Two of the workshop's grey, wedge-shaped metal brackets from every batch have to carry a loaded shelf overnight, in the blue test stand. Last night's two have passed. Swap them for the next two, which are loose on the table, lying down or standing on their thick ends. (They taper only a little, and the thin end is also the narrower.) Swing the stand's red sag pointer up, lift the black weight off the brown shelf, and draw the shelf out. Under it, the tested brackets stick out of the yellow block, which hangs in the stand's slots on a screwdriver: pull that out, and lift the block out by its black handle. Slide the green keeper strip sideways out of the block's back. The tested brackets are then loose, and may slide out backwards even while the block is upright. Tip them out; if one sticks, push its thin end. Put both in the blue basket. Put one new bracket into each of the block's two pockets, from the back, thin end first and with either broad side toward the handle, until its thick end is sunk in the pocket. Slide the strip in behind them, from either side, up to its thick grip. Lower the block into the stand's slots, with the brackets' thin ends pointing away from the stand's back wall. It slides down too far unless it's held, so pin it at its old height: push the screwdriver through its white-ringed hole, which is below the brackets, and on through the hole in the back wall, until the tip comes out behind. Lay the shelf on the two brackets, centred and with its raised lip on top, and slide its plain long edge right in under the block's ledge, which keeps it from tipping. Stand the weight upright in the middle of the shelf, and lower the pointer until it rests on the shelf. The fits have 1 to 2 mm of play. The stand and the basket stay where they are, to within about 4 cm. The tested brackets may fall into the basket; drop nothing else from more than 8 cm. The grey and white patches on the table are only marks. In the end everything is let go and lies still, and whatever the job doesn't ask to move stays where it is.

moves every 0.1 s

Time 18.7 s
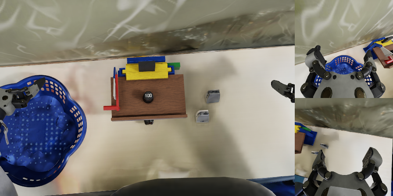C574 R595679313478562575597503525121e612688204 L425672318528527592596495472121e436698201

R489501499499496498460 L507503497502507503460
R477502497499492497460 L515507493503515507460
R457503495498485494460e521481504 L521515488504523511460
R444505494496481492460e528473511 L527518486506528513460
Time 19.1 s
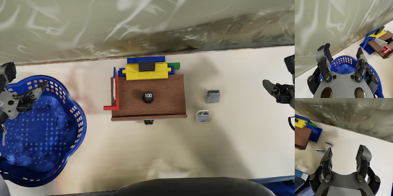C574 R583680312471565570592500539070e616685207 L433674315549525584585510448070e427695199

R440507492495478489472 L529521485505530514460e445480485
R438506492496478490486 L530520485505531514468e411456479
R435504493497478491500e506480539 L530525482504531517484
R434504494497477491500e501481545 L533529480504533518494e413425506
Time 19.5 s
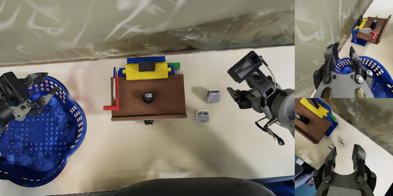C574 R557683309460574554575492566050e619678220 L445679310574528561553531421031e400680196

R438505494497477490500 L534529478506534518500e436431523
R435504494497477491500 L534529477508534518500e459446533
R432502494497478492500e471490553 L537523477517527513500
R432502494496478492500e473479554 L540518476525520507500
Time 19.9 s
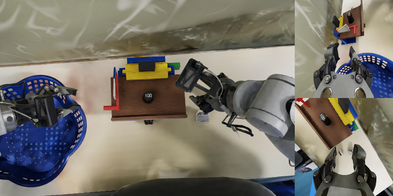C574 R534686307456581539553489584050e612675237 L457688303586537535513551415030e385663204

R436503494496478491500 L537514476523513501500e498497492
R438503495497478491500 L529514477518507499500e499498488
R450501496498483494500 L514512485508503500500
R464500497499488496500 L506507492
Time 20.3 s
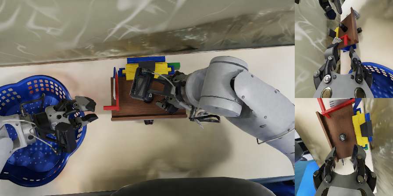C574 R511687304457588521525489596050e599666254 L469692295590529534503573432030e385664200

R482500499499494498500e490486513 L501502498
R493500499e499490506 L501502498
L500502498
L500502498
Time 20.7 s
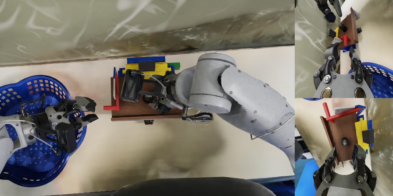C574 R506687304457589518520489597050e597662258 L469692295590528534503573431030e385664200

L500502498
hold
hold
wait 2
L509503504
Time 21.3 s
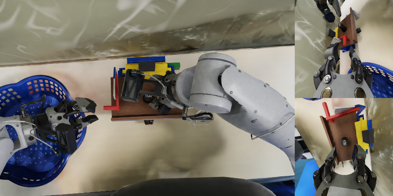C574 R506687304457589518520489597050e597662258 L469693295590529533503572431030e386664200

L519506507
R496509502e505489503 L524505510
R492518504e504488504 L523503511
R494523505 L514500507502500500483
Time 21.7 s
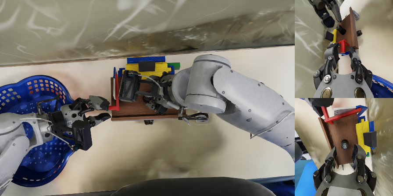C574 R504692305457588519520489597050e598659259 L478696297590529533503572431027e390670204

R492523504 L505498504502500500483
R493514500500500499460e500492504 L501485503496500500489
R497506498500500499460e504486505 L500475502491501500500
R502499502501500499462 L500462509490501499500
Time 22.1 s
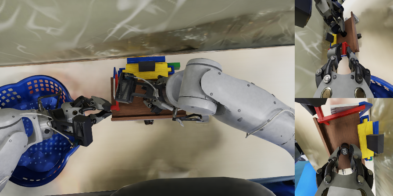C574 R502697306458589519521489597027e598657260 L478691297590532529502564423013e390670207

R501499501501499500473 L499457516489499500500e493486527
R500487500500499500473 L499456525489499500500e494484536
R500475500500500500473e504477507 L498463528489501501500
R519471509501499500490e517470501 L498469536489500500500
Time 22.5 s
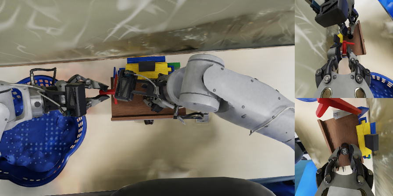C574 R503691305457589517519490598027e600653260 L478677305591536523503547412014e389664220

R543476518501498499490 L498475539488500500500
R560485526500500498490 L496485537489500501500
R564490528499500498490 L495491536490499502500
R562501531498501499490e525485486 L496495530492499502500
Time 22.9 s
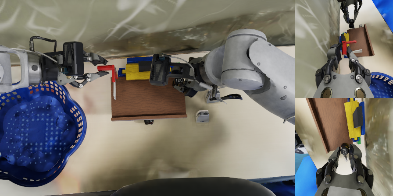C574 R525686314459590515515491598027e609646257 L478673318591538516504531405014e388649236

R559509534498502499490e518486490 L496497525494500502500
R541529537496505499490 L497497515498500501522
R521544539495507500490 L498496507501499501522
R501556534495506500490 L488491500501500500514
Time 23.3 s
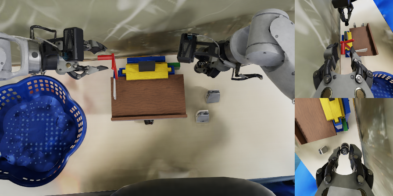C574 R540698330460591514522495597027e609646256 L477672323591539514503527404034e389641241

R491559531495506501490 L477486497e490475493
R488553519496504501490 L469484499
R492547510497503501490 L468484499
R494531503 L480489500
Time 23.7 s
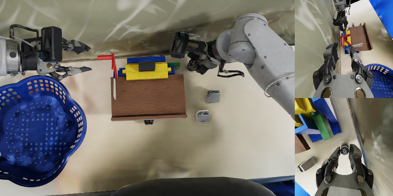C574 R537718338460591513528499596027e600653261 L467668321591539514503527404035e386632239

R497520499 L491494503
R497508499 L499497502
R498504499 L499496502e500493500
R498501499 L499496501e500493500
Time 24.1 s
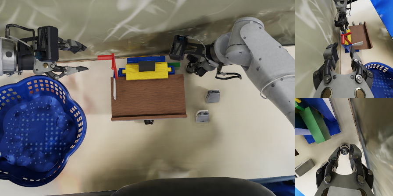C574 R537721338460591512529500596027e598654261 L466668321591540514503527404035e385630238

R498500499 L499496502
R498500499 L500497501
R498500499 L499498501
R498500499
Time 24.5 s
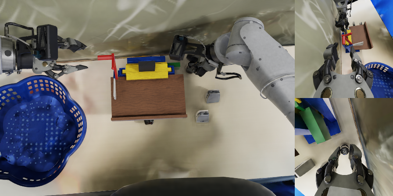C574 R537721338460591512528500596027e598654261 L466667322591540515503528404035e385629238

hold
hold
hold
hold
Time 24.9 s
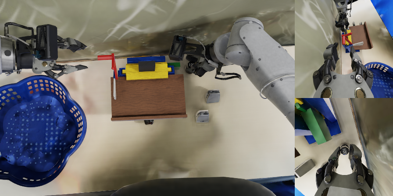C574 R537721337460591512528500596027e598654261 L466667322591540515503528404035e385629238

R500500500500500500523
R500500500500500500523
R500487500500500500520
R500474500500500499505
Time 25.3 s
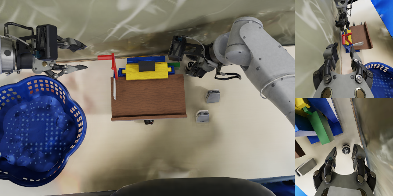C574 R536719336460591511528501596048e599653261 L466667322591540515503528404035e385629238

R503450498500500499483 Le500491501
R505436493500500499483 Le500489501
R507430484499499498488
R509433475498498496500
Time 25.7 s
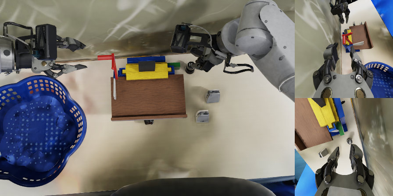C574 R537699332462592508527503596032e603645261 L466666322591540515503528404035e385627239

R507435469498497496500 L509491499500501504500
R503437466499496497500e518463493 L517482498500502508500
R486461459502493499500e517473491 L533459497502505515500
R473484453506491499500 L542449497503506520500e526430518
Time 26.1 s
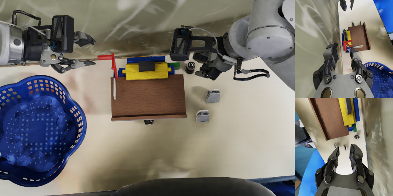C574 R533676315464593504519503598032e610634258 L475658321584553511496527404035e390617243

R462514452506489501500 L547467500501503529500
R458530459507488503500 L545494504497497536500
R457541460506489503500e498512501 L538529506493493535500
R456540460506489503500e493512503 L528552511492489533500
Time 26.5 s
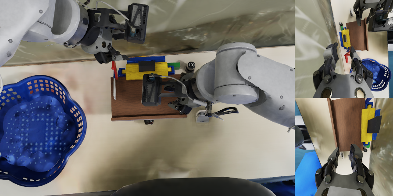C574 R515687299459591509504492600032e610638257 L494660322552585509491516402035e414594255

R466531468505491502500 L520566512491487533500
R474523475503493502500 L521563512492487533500e585512534
R488512488502497501500 L514552511493490526500e567526527
R496505495 L513540506494493516500
